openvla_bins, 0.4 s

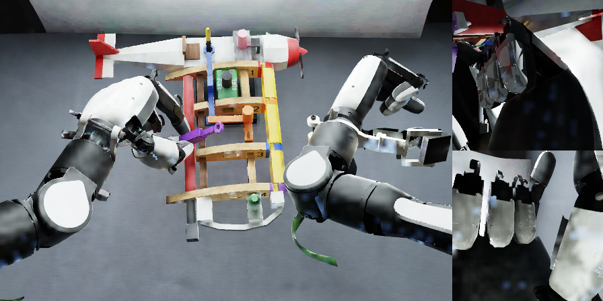R 279 -45 727, 66 27 70, -7 95 -30, 22, tips 38 96 69, 40 50 74, 25 72 4, 40 72 -9, 54 69 -26. L -55 -16 700, 94 6 34, -11 -89 45, 11, tips 31 -87 66, 31 -51 66, 17 -69 6, 31 -69 -8, 46 -70 -20. Camera 745, 0 -44 -90

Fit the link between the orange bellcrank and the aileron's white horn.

128 128 128 128 128 128 71 128 128 128 128 128 128 128 128 128 128 128 128 128 128 128 133 125 125 127 102 141 0 128 128 128 128 128 128 128 128 128 128 128 128 128 128 128
